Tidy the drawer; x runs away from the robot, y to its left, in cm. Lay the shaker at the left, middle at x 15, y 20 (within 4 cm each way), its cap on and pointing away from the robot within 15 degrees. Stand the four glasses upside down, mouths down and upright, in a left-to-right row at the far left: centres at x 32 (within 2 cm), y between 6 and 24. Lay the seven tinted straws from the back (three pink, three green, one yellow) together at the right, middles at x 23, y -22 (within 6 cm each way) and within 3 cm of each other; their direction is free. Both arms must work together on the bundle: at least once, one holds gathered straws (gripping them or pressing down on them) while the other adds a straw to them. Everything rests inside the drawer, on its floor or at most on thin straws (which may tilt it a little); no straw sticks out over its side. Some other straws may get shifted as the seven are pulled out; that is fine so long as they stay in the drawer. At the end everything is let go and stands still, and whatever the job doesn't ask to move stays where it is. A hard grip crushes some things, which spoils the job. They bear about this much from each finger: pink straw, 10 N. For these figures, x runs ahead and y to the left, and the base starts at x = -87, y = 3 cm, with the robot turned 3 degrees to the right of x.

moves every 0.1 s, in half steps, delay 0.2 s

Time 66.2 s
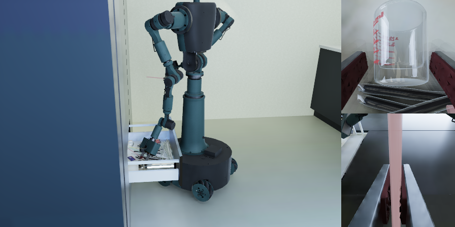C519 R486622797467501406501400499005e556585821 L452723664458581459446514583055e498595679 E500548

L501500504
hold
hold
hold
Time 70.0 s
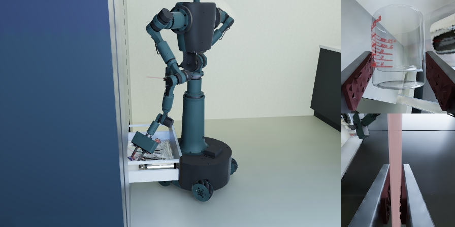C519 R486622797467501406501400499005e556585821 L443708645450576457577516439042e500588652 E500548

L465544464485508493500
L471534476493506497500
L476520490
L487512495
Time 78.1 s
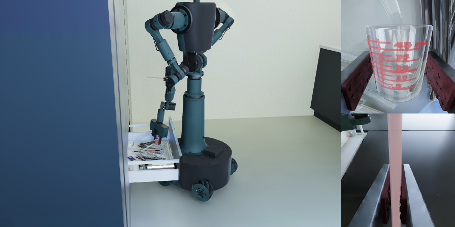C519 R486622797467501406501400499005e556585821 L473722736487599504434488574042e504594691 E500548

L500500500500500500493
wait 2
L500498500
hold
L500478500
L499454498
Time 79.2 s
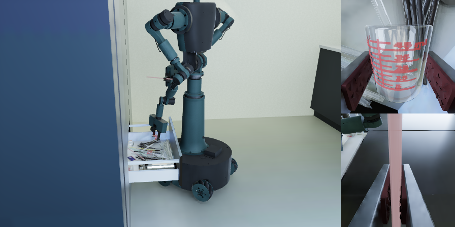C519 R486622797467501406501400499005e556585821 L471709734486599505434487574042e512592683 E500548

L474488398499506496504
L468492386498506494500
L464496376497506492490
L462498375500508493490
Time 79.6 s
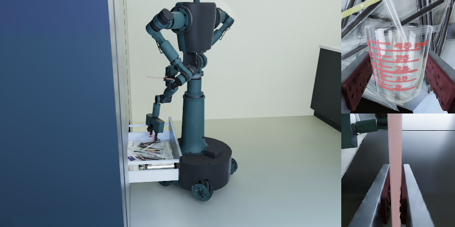C519 R486622797467501406501400499005e556585821 L466706713489599505437490577042e511589666 E500548

L463502372499508491504
L462506375497506490490
L463508386499506491493
L467510398499508491494
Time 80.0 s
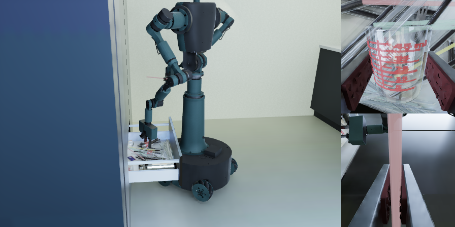C519 R486622797467501406501400499005e556585821 L457707687496600504441494580042e500585647 E500548

L472516416499506491493
L475522434500504493490
L484540457
L492556481500502497490
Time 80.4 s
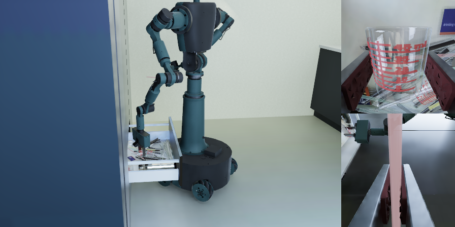C519 R486622797467501406501400499005e556585821 L452711667503600503444499583042e487582637 E500548

L495544496
L496526505
L499514506
L501508504
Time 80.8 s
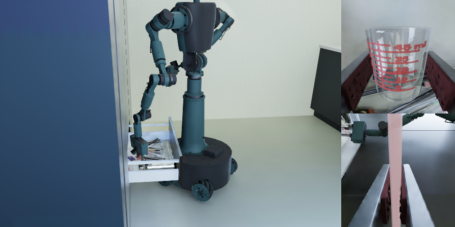C519 R486622797467501406501400499005e556585821 L451720663504600503445500584042e480584640 E500548

L502504503
hold
hold
hold
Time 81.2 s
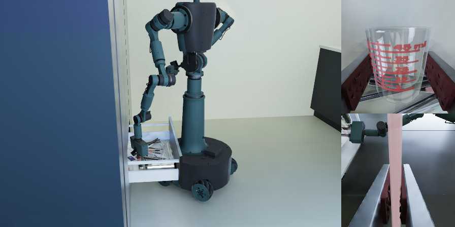C519 R486622797467501406501400499005e556585821 L451721664504600503445500584042e479585642 E500548

L500500500500500500514
L500500500500500500513
L500500500500500500506
hold
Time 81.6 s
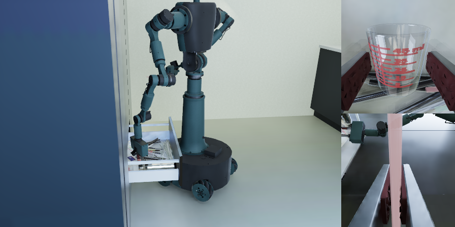C519 R486622797467501406501400499005e556585821 L451721664504600503445500584055e479585642 E500548

hold
hold
L500500500498500501500
L500500500498500504500
L502502499488500514500
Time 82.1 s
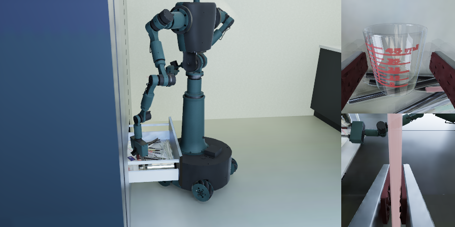C519 R486622797467501406501400499005e556585821 L451721664504600503446500584055e482586643 E500548

L503502500477502523500
L505502504474504529500
L505502504474504529500
L507502503473502527500
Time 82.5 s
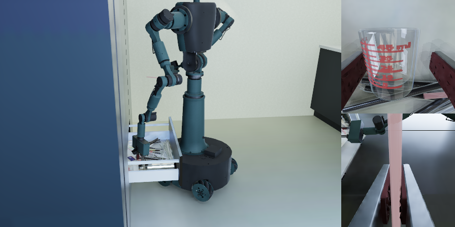C519 R486622797467501406501400499005e556585821 L450722664488599489446503584055e493589653 E500548

L505502504473502527500
L502500506474504529500
L502500506470506531500
L502500506475506523500
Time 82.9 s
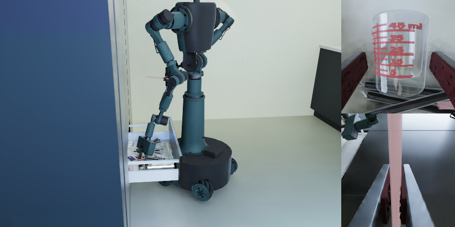C519 R486622797467501406501400499005e556585821 L452723664469590470445509583055e503592669 E500548

L495498511483506517500
L494498509493502510500
L496498508
L501498504
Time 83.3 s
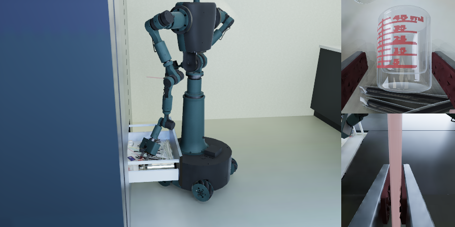C519 R486622797467501406501400499005e556585821 L452723663458580458445514582055e497595676 E500548

L502498503
L501500504
L502500503
hold
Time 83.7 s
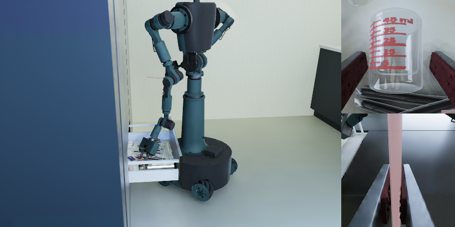C519 R486622797467501406501400499005e556585821 L451723664457580458445514583055e497595677 E500548

hold
hold
hold
L500500500500500500480
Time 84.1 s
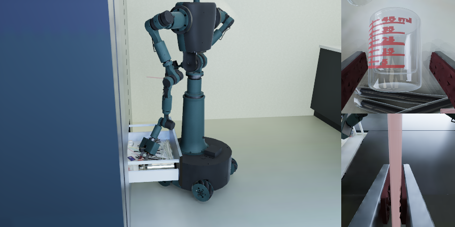C519 R486622797467501406501400499005e556585821 L451723664457580458446513583055e497595677 E500548

L500500500500500500480
L500500500500500500492
L500500500500500500494
L500500500500500500494
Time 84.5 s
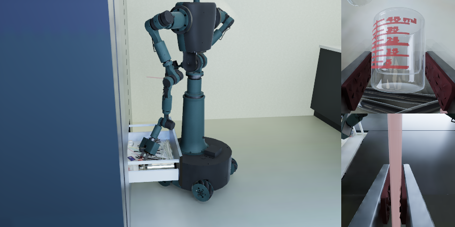C519 R486622797467501406501400499005e556585821 L451723664457580458445513583042e497595677 E500548

L501500502500500500493
hold
L500500500500500500504
L500498500
L500496500500500500490
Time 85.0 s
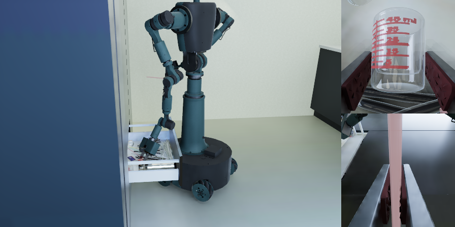C519 R486622797467501406501400499005e556585821 L451723664457580458445513583042e498595677 E500548

L505470504500502500504
L509444506
L519446499497508495490
L523454494493518490490
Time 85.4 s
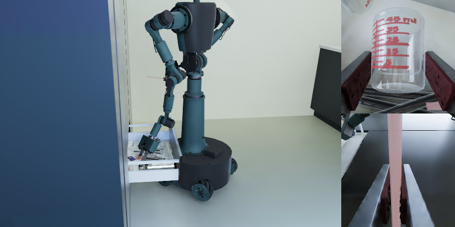C519 R486622797467501406501400499005e556585821 L451716666455580459447513584042e505593675 E500548

L511468492488532486504
L513484484484542482500
L510488483481552480490
L506486481475560479490
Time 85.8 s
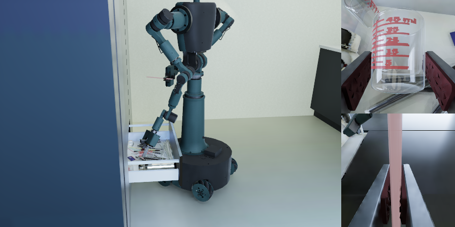C519 R486622797467501406501400499005e556585821 L454709665455581463470525592042e517588669 E500548

L505486477467570474504
L502488479463576472500
L498490480460578472490
L493492480456580472490
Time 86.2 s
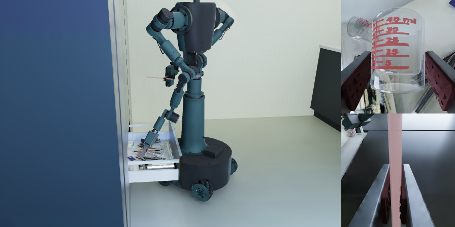C519 R486622797467501406501400499005e556585821 L454706660452582468526548584042e518585660 E500548

L486494480453580472504
L483498483453578472500
L480502485450576472490
L474504487448576471490
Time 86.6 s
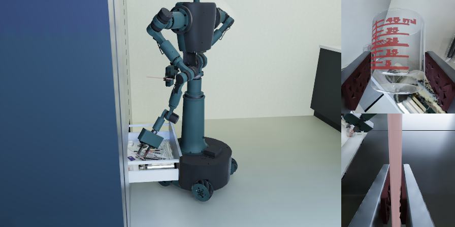C519 R486622797467501406501400499005e556585821 L452705657451581469576558530042e513584652 E500548

L470506489449572470504
L470508492449568470500
L471510494454558474490
L470510496458550476490
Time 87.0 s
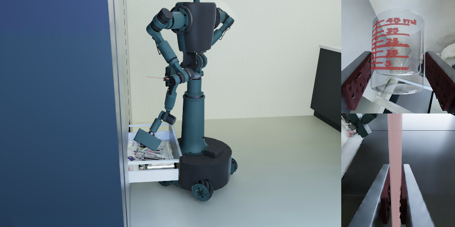C519 R486622797467501406501400499005e556585821 L447707654451580464585535462042e504586650 E500548

L470510496465540478504
L473512497473532482500
L469528488482520488490
L463544479490512493490
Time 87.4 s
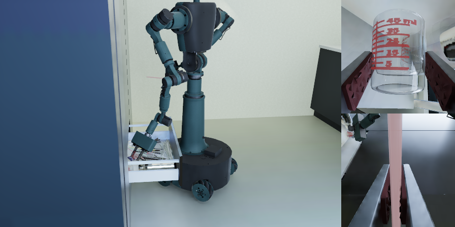C519 R486622797467501406501400499005e556585821 L441710653452577459571506430042e494590653 E500548

L470534485496506498504
L480522492
L488514494500500500490
L492508499
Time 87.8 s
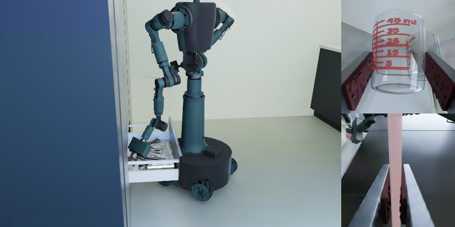C519 R486622797467501406501400499005e556585821 L436717648452577457567501426042e486593658 E500548

L498504501500500500504
hold
L501500502502500499490
hold
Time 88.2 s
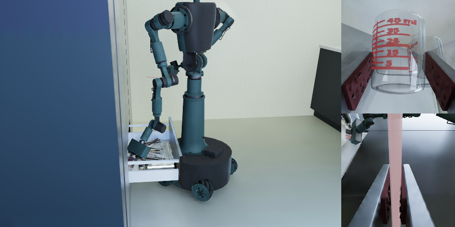C519 R486622797467501406501400499005e556585821 L434718647452576457567501426042e484593659 E500548

L502500499500500500504
hold
L500500500500500500490
hold
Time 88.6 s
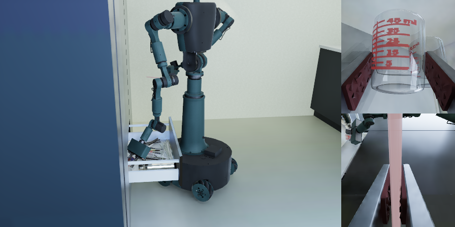C519 R486622797467501406501400499005e556585821 L434718648452576457567501426042e484593659 E500548

L500500500500500500504
L500500500500500500514
L500500500500500500509
hold
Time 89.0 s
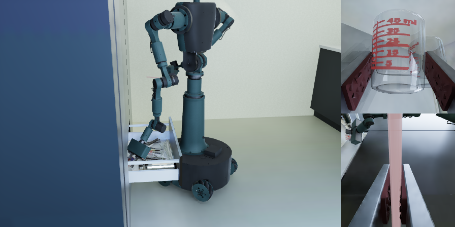C519 R486622797467501406501400499005e556585821 L435718648452577457567501426049e484593659 E500548

hold
hold
hold
hold
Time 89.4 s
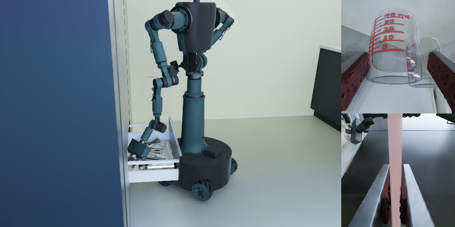C519 R486622797467501406501400499005e555585821 L435718648452577457567501426051e485593659 E500548

L502494503
L507488507
L516478513
L521470519501498502500
L529470526507490510500
L529472538511482519500
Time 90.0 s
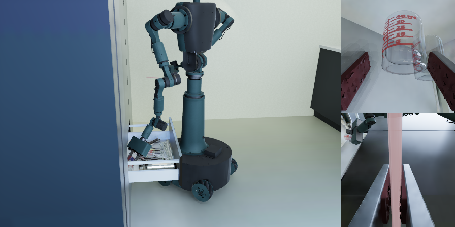C519 R486622797467501406501400499005e555585821 L436713652451576458567502426051e489592657 E500549

L526482550520474528500
L522492558527468535500
L516500567533460540500
L513504577541454544500
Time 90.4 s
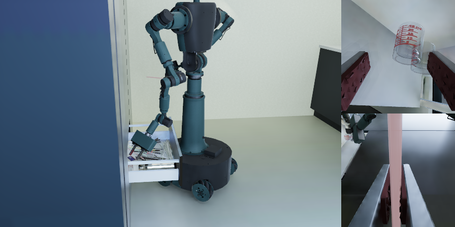C519 R486622797467501406501400499005e555585821 L442709660444572458578527443051e495593661 E500549

L506504589552450546500
L504502593558448544500
L499500596562446539500
L496498598568444538500
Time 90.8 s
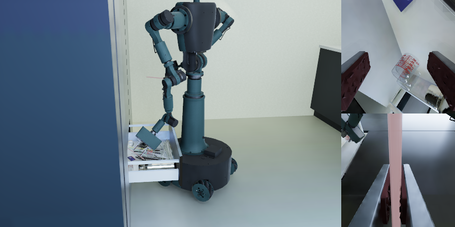C519 R486622796467501405501400499005e555585821 L445710678436566461574567494051e496595675 E500548

L492496596569442532500
L488496597571442524500
L485494596572440515500
L481492592571438511500
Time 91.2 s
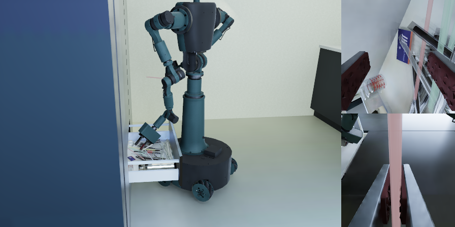C519 R486622796467501405501400499005e555585821 L443709699435569468543568560051e496596685 E500549

L483492583566440503500
L479490578559444497500
L481492567551448493500
L482492557543456492500
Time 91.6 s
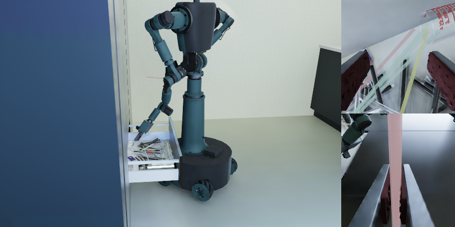C519 R486622796467501405501400499005e555585821 L438707718445581479503527596051e498596688 E500549

L478504542531466492500
L478520528521474492500
L479528515514486495500
L478532503504496499500
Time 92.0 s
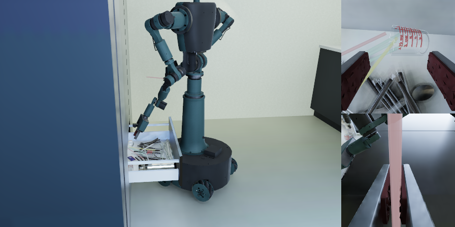C519 R486622796467501405501400499005e555585821 L434709727455588487477502597051e497595692 E500549

L487518502
L493502500
hold
hold
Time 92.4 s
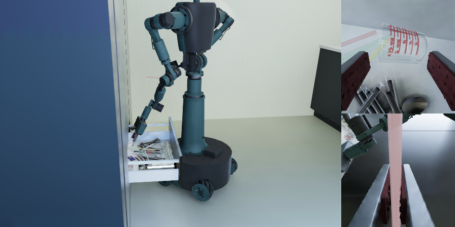C519 R486622796467501405501400499005e555585821 L432713728456589488475500597051e492596694 E500549

hold
L498500501502502499527
L498502501502504499527
L499504498500504500513
L494504499500506500500
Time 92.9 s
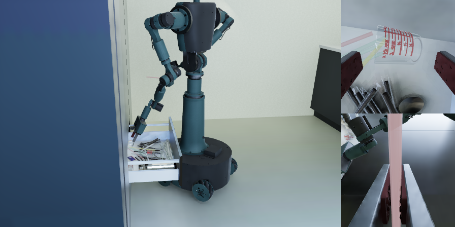C519 R486622796467501405501400499005e555585821 L431712730456589490476499597078e492596694 E500549

L494506502
L496506501
L494506499500504500500
L494506499
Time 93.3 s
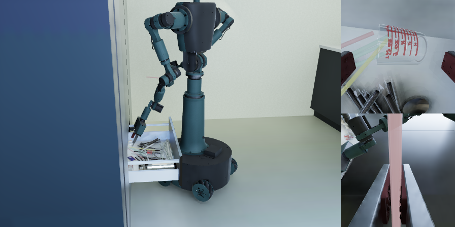C519 R486622796467501405501400499005e555585821 L431714729456589490478500597078e491596693 E500549

L496506501502504499500
L494506502
L494506499
L496506501
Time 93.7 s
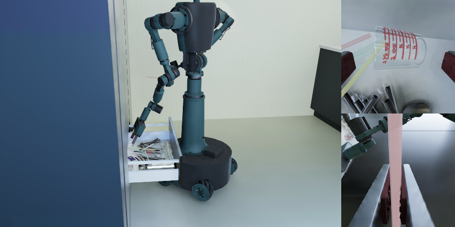C519 R486622796467501405501400499005e555585821 L430715728456589491480500598078e489596694 E500549

L496506501
L494504502
L496506501
L496506501
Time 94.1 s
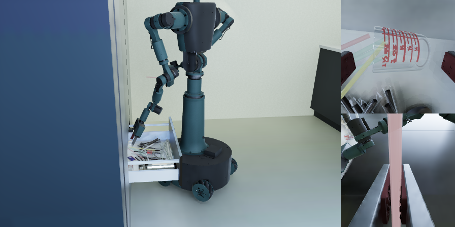C519 R486622796467501405501400499005e555585821 L430717728456589491480500598078e487596694 E500549

L496506501
L494506499
L496504501
L496504501
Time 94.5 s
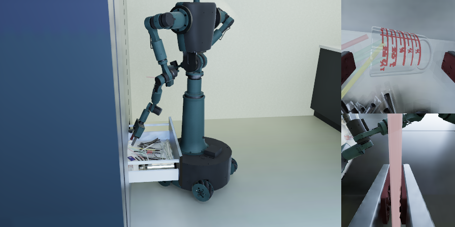C519 R486622796467501405501400499005e555585821 L429718728456589491480500598078e485596695 E500548

L496506501
L496506501
L496504501
L496504501
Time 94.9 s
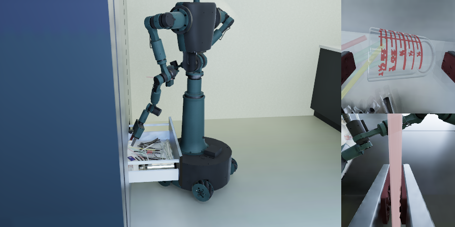C519 R486622796467501405501400499005e555585821 L429719728456589491480500598078e483596696 E500548

L498504501
hold
hold
hold
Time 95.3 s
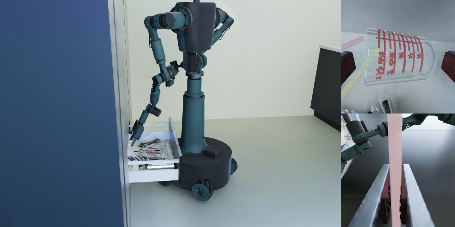C519 R486622796467501405501400499005e555585821 L428720728456589491480500598078e481596697 E500548

L498500501500502500466
L499500498500502500466
L499500498500500500481
L500500500500500500494
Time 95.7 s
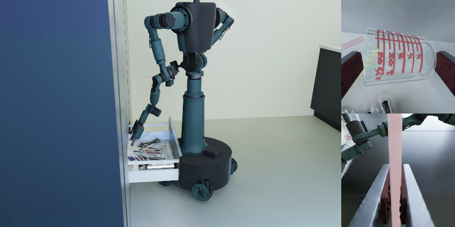C519 R486622796467501405501400499005e555585821 L428720728456589492481499598050e481596696 E500548

L500500500500500500494
L500500500500500500494
L500500500500500500504
hold
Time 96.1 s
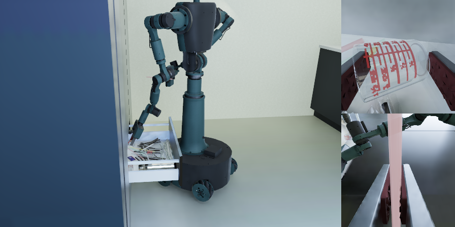C519 R486622796467501405501400499005e555585821 L428720728456589492481499598050e481596696 E500548

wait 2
L500498500
L502496499
L517472496
L527448493
L549438473493506497500
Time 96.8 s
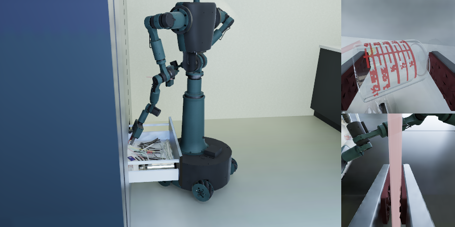C519 R486622796467501406501400499005e555585821 L427716728455589492482499598050e487596694 E500549

L566434455487512492500
L564452435480520485500
L560476418473530480500
L557490401475540476500
